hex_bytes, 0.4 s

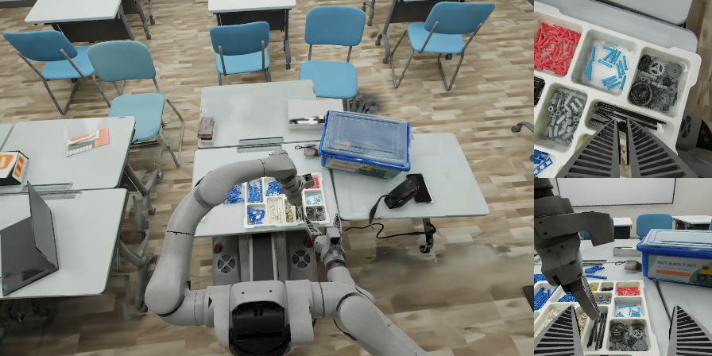R 188 1112 502, -7 37 93, 100 3 7, 119. L 111 1215 609, 22 97 7, 36 -2 -93, 9. Camera 1271, -2 85 53, 100 3 0

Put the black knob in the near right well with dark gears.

8008008008008008000289C292586380885484FF09
